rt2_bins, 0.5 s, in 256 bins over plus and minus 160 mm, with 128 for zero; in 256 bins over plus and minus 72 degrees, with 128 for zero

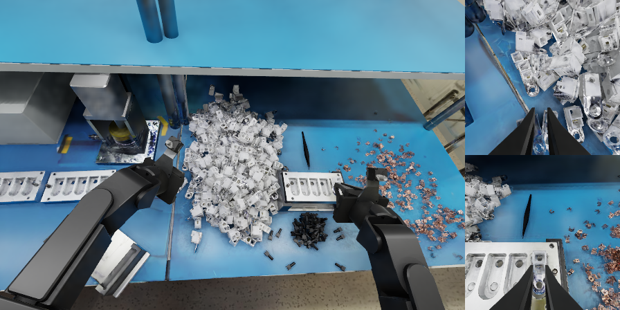R 612 -389 73, 83 -4 -56, -5 -100 -1, 12. L 676 14 39, 52 -38 -76, -59 -81 0, 13. Camera 432 -68 553, 50 -10 -86, -7 -99 8

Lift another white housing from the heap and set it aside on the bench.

0 126 130 122 127 129 128 242 127 127 124 128 128 128 229
